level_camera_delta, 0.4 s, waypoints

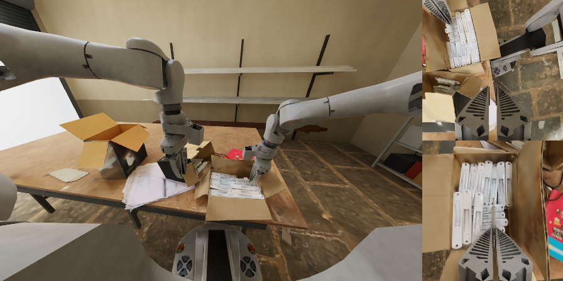R 218 479 473, -13 99 12, 13 -10 99, 7. L -117 321 355, 0 100 0, -30 0 -95, 18. Base. Camera 566, 0 45 89, 100 0 0

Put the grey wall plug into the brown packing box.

R500505498500500500493 L500500500500500500499
